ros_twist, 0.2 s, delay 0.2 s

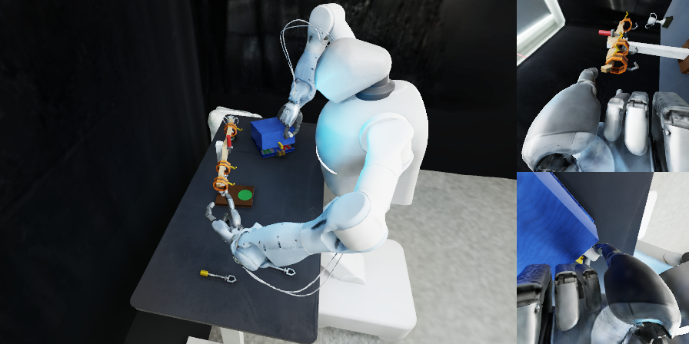R 263 -294 110, -9 -6 -99, -88 -47 10, 16, tips -51 -81 195, -47 -103 195, -27 -76 98, -7 -80 92, 11 -87 83. L 494 263 214, 15 -97 22, 70 -5 -71, 64, tips -56 60 200, -56 135 200, -22 76 100, -3 78 94, 16 85 83. Camera 309 932 973, 7 -74 -67, -100 -10 0

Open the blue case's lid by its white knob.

right_twist: {linear: {x: 0.011, y: -0.025, z: 0.041}, angular: {x: -0.04, y: -0.03, z: 0.05}}
right_gripper: {position: 0.000}
right_thumb: {thumb_x: 0.000, thumb_y: 0.000, thumb_z: 0.000}
right_index: {index_x: 0.000, index_y: 0.000, index_z: 0.000}
right_middle: {middle_x: 0.000, middle_y: 0.000, middle_z: 0.000}
right_ring: {ring_x: 0.000, ring_y: 0.000, ring_z: 0.000}
right_little: {little_x: 0.000, little_y: 0.000, little_z: 0.000}
left_twist: {linear: {x: 0.000, y: 0.000, z: 0.000}, angular: {x: 0.00, y: 0.00, z: 0.00}}
left_gripper: {position: 0.066}
left_thumb: {thumb_x: 0.000, thumb_y: 0.000, thumb_z: 0.000}
left_index: {index_x: 0.000, index_y: 0.000, index_z: 0.000}
left_middle: {middle_x: 0.000, middle_y: 0.000, middle_z: 0.000}
left_ring: {ring_x: 0.000, ring_y: 0.000, ring_z: 0.000}
left_little: {little_x: 0.000, little_y: 0.000, little_z: 0.000}
